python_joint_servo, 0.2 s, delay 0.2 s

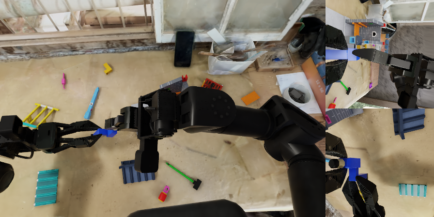R joints -65 -25 65 -121 28 -3 72, 352 158 167, 16 62 -77, -5 79 62, 20. L joints 27 69 16 -112 59 -4 -68, 340 206 163, 10 -98 -15, -99 -11 5, 18. Camera 164 16 718, 40 -3 -91, -7 -100 0
right.servo_j([-1.128, -0.430, 1.141, -2.103, 0.484, -0.061, 1.259])
right.gripper.move(0.020)
left.servo_j([0.473, 1.198, 0.272, -1.956, 1.026, -0.063, -1.181])
left.gripper.move(0.018)

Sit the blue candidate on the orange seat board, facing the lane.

right.servo_j([-1.127, -0.431, 1.142, -2.105, 0.483, -0.060, 1.259])
right.gripper.move(0.005)
left.servo_j([0.465, 1.200, 0.260, -1.951, 1.030, -0.068, -1.182])
left.gripper.move(0.029)
